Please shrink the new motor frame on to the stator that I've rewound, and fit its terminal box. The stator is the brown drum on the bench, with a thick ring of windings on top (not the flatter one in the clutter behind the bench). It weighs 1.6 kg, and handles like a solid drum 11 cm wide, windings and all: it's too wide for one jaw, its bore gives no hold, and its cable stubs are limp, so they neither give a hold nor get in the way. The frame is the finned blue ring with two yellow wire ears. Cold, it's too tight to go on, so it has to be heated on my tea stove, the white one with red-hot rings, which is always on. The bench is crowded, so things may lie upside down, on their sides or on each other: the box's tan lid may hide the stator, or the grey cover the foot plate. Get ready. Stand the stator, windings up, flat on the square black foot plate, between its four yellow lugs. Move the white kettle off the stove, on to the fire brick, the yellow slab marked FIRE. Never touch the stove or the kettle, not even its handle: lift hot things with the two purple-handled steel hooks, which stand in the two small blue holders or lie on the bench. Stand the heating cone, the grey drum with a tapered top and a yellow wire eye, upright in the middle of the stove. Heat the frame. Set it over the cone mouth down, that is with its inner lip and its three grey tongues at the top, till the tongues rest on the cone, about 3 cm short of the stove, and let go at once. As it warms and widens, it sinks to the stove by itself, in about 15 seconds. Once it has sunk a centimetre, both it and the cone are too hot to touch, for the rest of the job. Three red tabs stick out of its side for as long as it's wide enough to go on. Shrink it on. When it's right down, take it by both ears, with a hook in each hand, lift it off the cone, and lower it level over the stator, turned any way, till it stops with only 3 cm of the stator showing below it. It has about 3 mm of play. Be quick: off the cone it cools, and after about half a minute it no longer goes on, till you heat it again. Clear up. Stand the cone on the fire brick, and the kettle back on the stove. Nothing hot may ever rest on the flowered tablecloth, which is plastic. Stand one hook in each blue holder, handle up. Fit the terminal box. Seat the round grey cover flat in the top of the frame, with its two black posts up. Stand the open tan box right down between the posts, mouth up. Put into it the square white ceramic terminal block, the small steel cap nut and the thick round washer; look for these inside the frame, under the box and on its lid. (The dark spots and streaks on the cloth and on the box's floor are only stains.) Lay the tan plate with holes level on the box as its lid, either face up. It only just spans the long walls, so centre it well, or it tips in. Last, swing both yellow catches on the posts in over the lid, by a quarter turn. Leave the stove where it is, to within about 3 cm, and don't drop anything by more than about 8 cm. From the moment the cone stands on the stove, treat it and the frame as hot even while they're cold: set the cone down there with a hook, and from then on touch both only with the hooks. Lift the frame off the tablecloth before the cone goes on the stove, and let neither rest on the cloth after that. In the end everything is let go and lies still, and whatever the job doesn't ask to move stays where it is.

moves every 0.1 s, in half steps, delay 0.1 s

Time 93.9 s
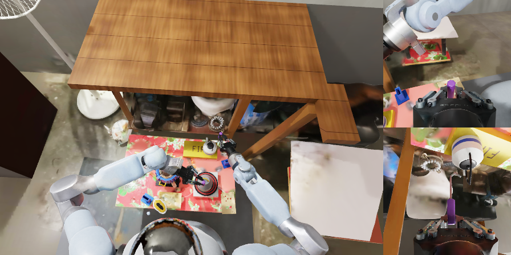C564 R549784376475544586404501472017e611731235 L524777306573564477471499404018e387724282

L522498531
L525498539
L516486528
L508474514
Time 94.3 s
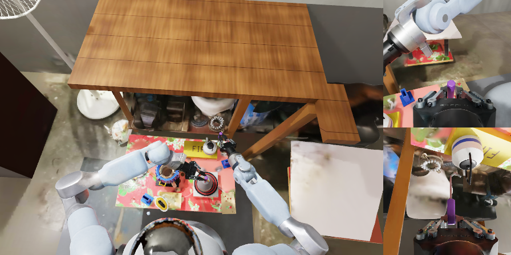C564 R549784376475544586404501472017e611731235 L527776312573564477471499404018e391724285

L504472505
L503474500
L503476498
L504468499
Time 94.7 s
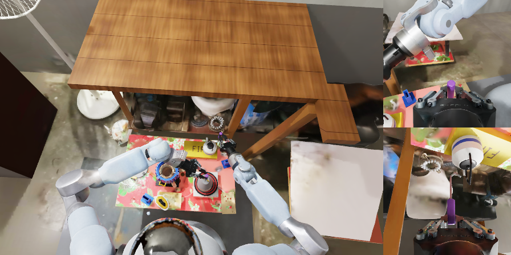C564 R549784376475544586404501472017e611731235 L528773313573565477471499404018e391723287

L497462510500498497490e491476512
L489460519e485470509
L471470540503494500490
L461476551500490500490
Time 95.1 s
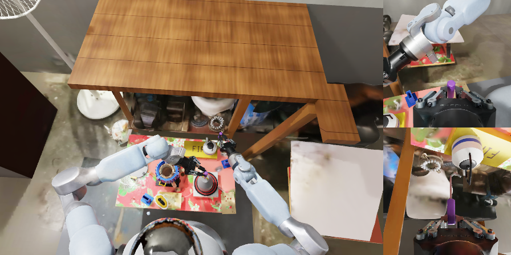C564 R549784376475544586404501472017e611731235 L526767316573564478473499404018e389719288

L453482574500486500490
L455484585502484499490
L460486602502482499490
L464488611500482500490
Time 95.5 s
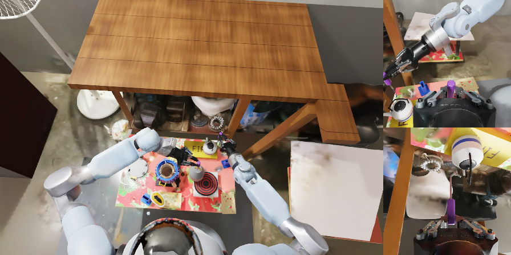C564 R549784376475544586404501472017e611731235 L516765330575565485482498402018e386716287

L475492618502482499490
L486496619500480497490
L496504609500482497490
L504506600500484497490
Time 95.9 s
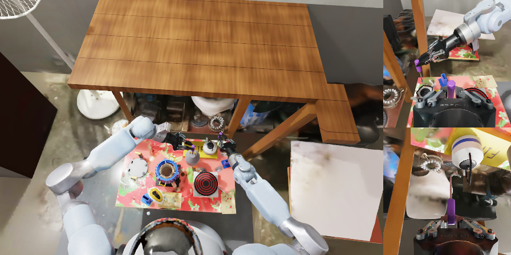C564 R549784376475544586404501472017e611731235 L511766352576565495495498400018e389715290

L513510586500488497490
L517512575500490497490
L516514556502492499490
L513514543502494499490
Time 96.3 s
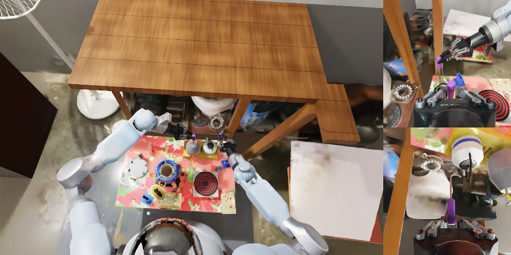C564 R549784376475544586404501472017e611731235 L512770367576565501503498400018e396716295

L508514524
L506512511
L504512502
L507512500
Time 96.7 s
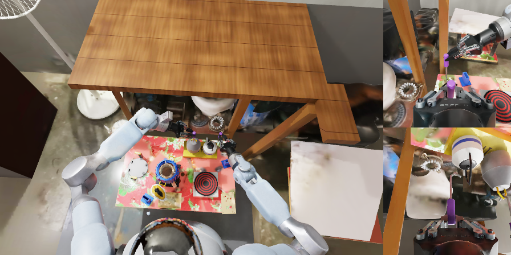C564 R549784376475544586404501472017e611731235 L512773371576565503506499400018e399717296

L504514499
L503514500
L500522500
L502528499
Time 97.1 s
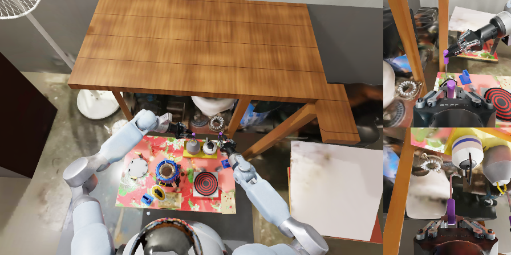C564 R549784376475544586404501472017e611731235 L512777371577564503505499400018e399718295

L497524480
L494516462
L494506462
L497502470
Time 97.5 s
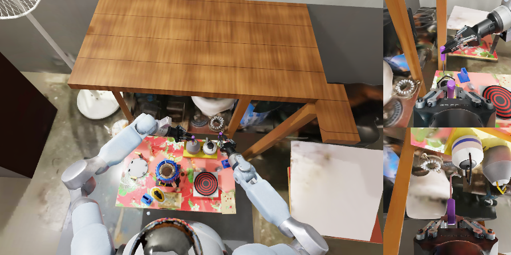C564 R549784376475544586404501472017e611731235 L511780368577564504506499400018e397720293

L501498482
L501500492
hold
hold
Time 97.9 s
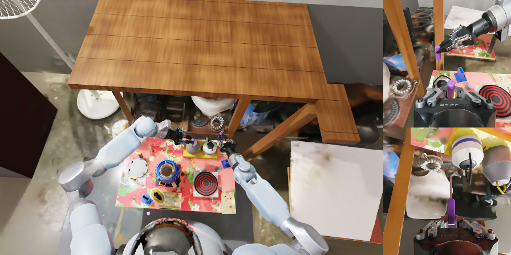C564 R549784376475544586404501472017e611731235 L511780365577564503505499400018e394720291

hold
R490500497 L490488477494494499490
R481500495 L479478453490492497490
R464502490502500499490 L446472420475476494490
R456502486 L420470400461458492490
R460494488 L401484387463454498490
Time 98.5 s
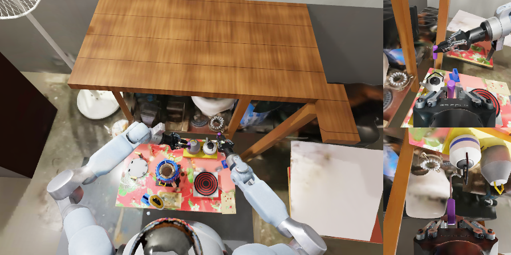C564 R545784375477544587404503473017e610732235 L503776355578562506520485403018e384720281

R474484492 L406492381470456500490
R486474498 L407502380479454506490
R493470500 L406512381485454509490e410410370
R501470504 L409518376493454513490e422376386
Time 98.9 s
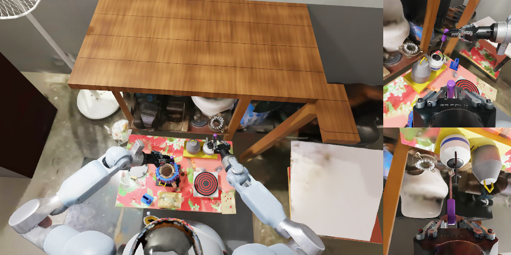C564 R540782373476544586404502472017e609733235 L481776334572566522553468422018e364713254

R501476504 L406526378501454517490
R500474503 L416536371508456517490
R501468504 L414546375513454517490
R500460493 L420566373522456519490
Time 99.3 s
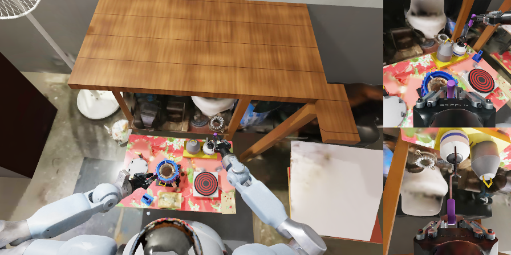C564 R540778373476544586404502472017e611732235 L459781315550570550581481445018e353690236

R497452482 L422578376529458521490
R490452457 L456580403515472509490
R487456437 L481574436502486503490
R480464415 L488538484502494503490
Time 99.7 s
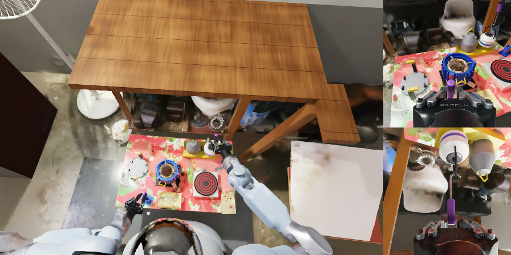C564 R540771366477544587404503473017e614728231 L446792297528564572594498465017e353692232

R478466403 L497518490
R475476388
R474480381
R473490387
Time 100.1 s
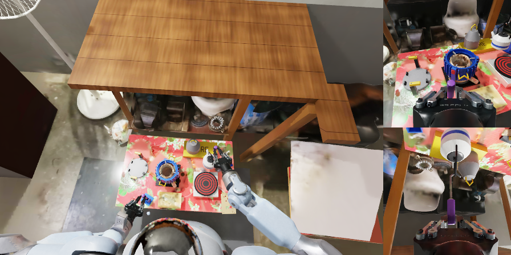C564 R538767346477544587404503473017e620720221 L445796295526564572594499466017e353696231

R472498395
R478504409
R481506419
R485510438e502486470
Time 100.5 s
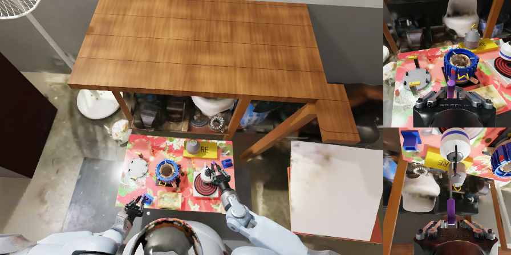C564 R534767327477544587404503473017e623712213 L445796295526564572594499466017e353696231

R488514451e498494474
R493514478
R495516494
R500516503
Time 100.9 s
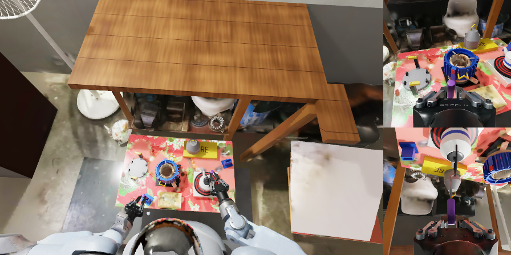C564 R532771318476544587404503472017e623710209 L445796295526564572594499466017e353696231

R500516503
R500516503
R498520501
R498528501
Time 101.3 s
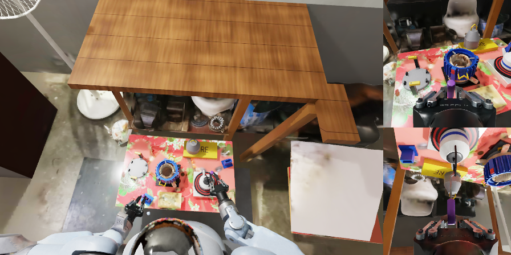C564 R533774319476544587404503472017e623712208 L445796295526564572594499466017e353696231

R499540498
R518532504
R535520509
R538508514
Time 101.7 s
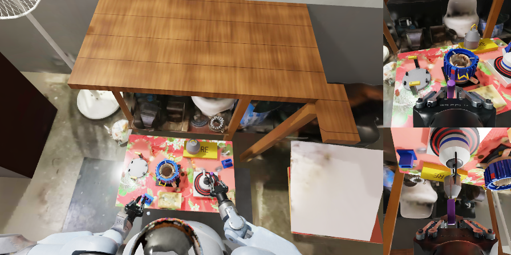C564 R534780319476543587404502472017e622714208 L445796295526564572594499466017e353696231

R531504511
R516502508
R508502504
hold
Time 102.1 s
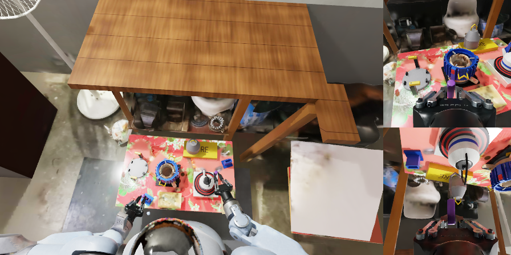C564 R539780320476544587404502472017e624709209 L445796295526564572594499466017e353696231

hold
R521496511 L501506504497500500490
R540492522 L500510507
R567508557 L501518512499500498490
R576526585 L500528507
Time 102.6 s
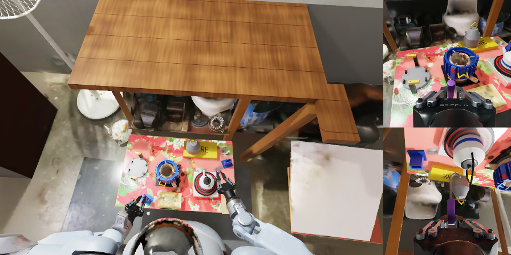C564 R543780323475544586404501472017e625707210 L445798295527565571594498466017e354697231

R591536602503504498490 L498536507
R590538600503506498490 L499540506
R588538598502506496490 L498546504
R588538598 L498552501
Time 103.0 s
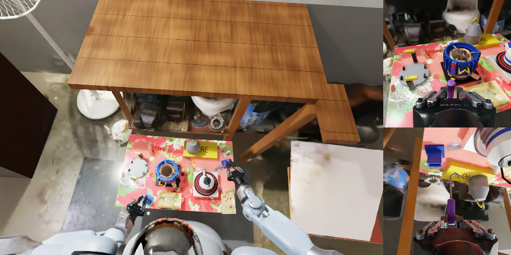C564 R558787341476543587404502473017e624710213 L445805296527565571594497467017e355702230

R561538566 L498536501
R538540534 L497520502
R510528510 L500506503500500500523
R504512505e492514496 L500502503500500500523
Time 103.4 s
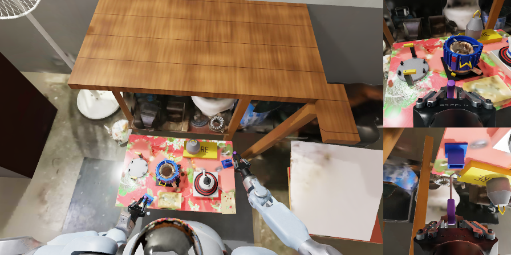C564 R568795352478543587403503474017e621717216 L445811296527565571594498467018e356707229

Re495510494 L501500502500500500520
L501500502500500500506
hold
hold
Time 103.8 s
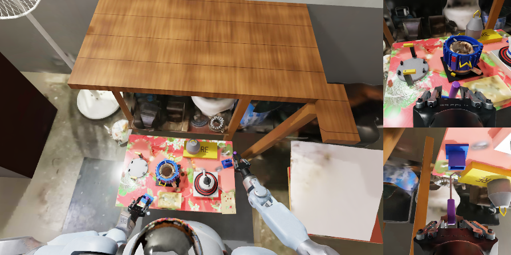C564 R568795352478543587403503474017e620719216 L445811296527565571594497467039e356707229

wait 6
R497506500497500502490 L498490497
R497512500496500505490 L497480492
R498520501 L495468486
R502526503 L495462484
R500536500 L490464503
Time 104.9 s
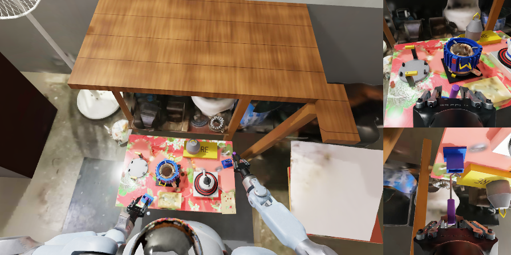C564 R568798352477544587403501474017e619721216 L444807295527565571594498467039e355704230

R500544500 L485468519
R500548500 L477484558500504503500
R502548499 L473500584499508506500
R502534499 L462508615500516510500
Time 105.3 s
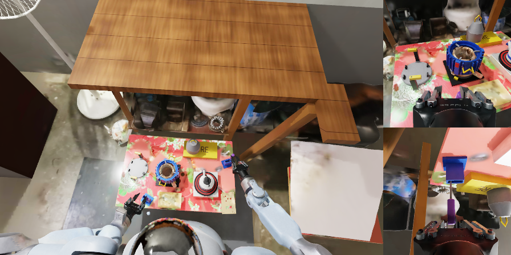C564 R568806352477544587403501474017e616725217 L441804300528567569594497465039e354697232

R502520499 L457512621497522512500
R501506502500500500524 L448510636496532518500
R500502500500500500524 L449512640493544520500
R497500500500500500521 L445510641493554523500
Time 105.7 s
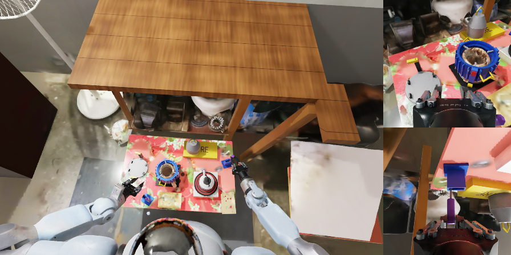C564 R568810352477544587403501474026e615728217 L436809321536574557583502445039e354697236

R497500500500500500506 L447508634491560525500
L452508621491564522500e532572564
L455504615492564516500e546574586
L458506600491566512500
